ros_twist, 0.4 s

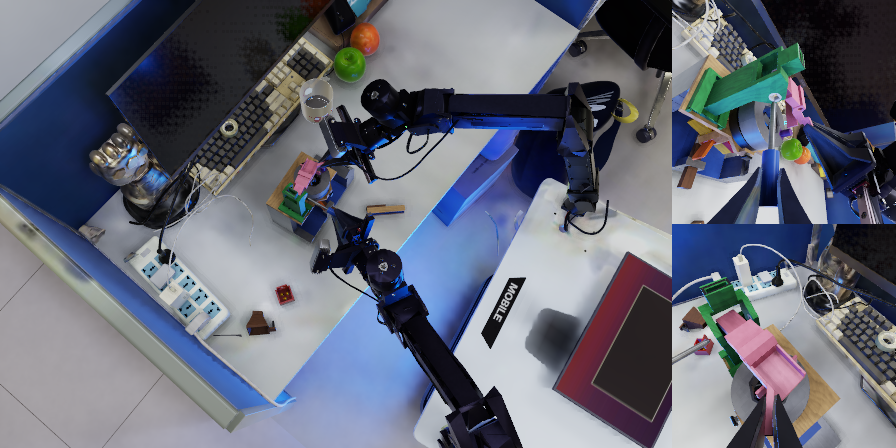R 508 -33 223, 53 67 -51, 78 -62 0, 5. L 432 53 219, 87 -44 -24, -1 -50 87, 11. Camera 269 337 1332, 14 -23 -96, -86 -50 0

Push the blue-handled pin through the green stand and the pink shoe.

right_twist: {linear: {x: 0.001, y: 0.016, z: 0.004}, angular: {x: 0.00, y: 0.00, z: 0.00}}
right_gripper: {position: 0.000}
left_twist: {linear: {x: 0.000, y: 0.000, z: 0.001}, angular: {x: 0.00, y: 0.00, z: 0.00}}
left_gripper: {position: 0.000}
